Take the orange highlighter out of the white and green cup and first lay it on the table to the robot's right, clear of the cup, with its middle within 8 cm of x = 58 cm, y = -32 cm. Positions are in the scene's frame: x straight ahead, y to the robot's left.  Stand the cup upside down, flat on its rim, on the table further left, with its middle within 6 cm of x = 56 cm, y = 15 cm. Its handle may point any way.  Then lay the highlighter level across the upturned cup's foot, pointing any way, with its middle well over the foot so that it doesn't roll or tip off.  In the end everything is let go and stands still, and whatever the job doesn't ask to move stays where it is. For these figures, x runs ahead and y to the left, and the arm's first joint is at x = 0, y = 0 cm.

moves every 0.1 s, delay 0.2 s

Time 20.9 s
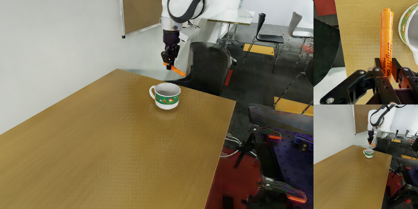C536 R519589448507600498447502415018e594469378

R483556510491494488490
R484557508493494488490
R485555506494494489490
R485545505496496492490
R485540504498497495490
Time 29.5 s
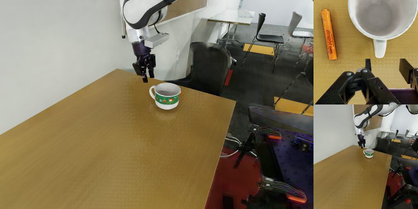C536 R494595432521597487447500415046e573490375

hold
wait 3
R504511498
R506521496
R506525496
R506527496
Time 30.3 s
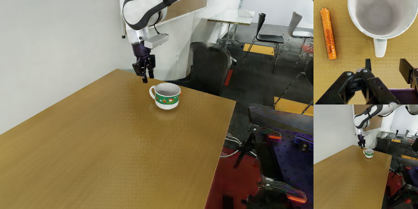C536 R494596431522597487447500415046e573492375

R506524497
R505520497
R505516498
R505512498
R505510498
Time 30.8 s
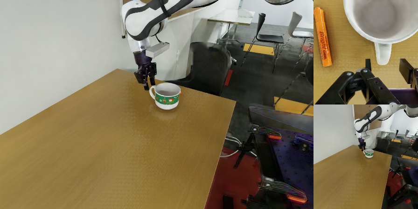C536 R496605430522597486447500415046e572495376

R504510498
R504510497
R505511497
R504509498
R504506498
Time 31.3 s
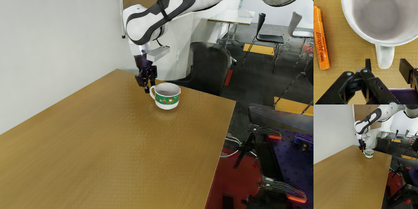C536 R496608430522597486447499415046e572496376

R503503499
R503501499
R503501499
R503501499
R503500499
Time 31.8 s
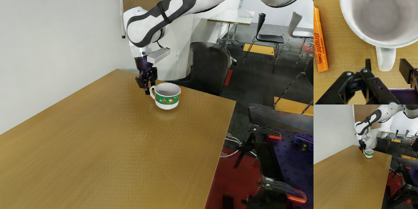C536 R496610430522597486447499415046e572496376

R504498499
R503496499
R503495499
R502495500
R502497500
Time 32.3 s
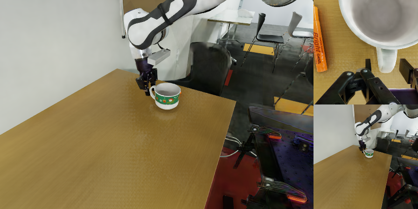C536 R497611430521597487448500414046e573495376

hold
hold
R500502500
R499502499
R498501500
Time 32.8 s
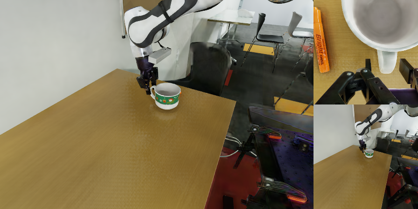C536 R498610430522597487448500414046e573494376

R498501500
R498501500
R498500500
R498500500
R498500500
R498500500500500501460
R498500500500500501460
R498501499500500501460
R499501499499500500466
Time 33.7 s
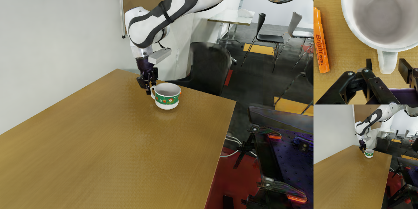C536 R497610430521597487448500415030e573494376

R500501499499500500475
R500501499499501500484
R500501499499501500484
R500501499499501500484
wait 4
R499497496501497502490
R499493494502493503490
R499489489504487507490
R501484485505481510490
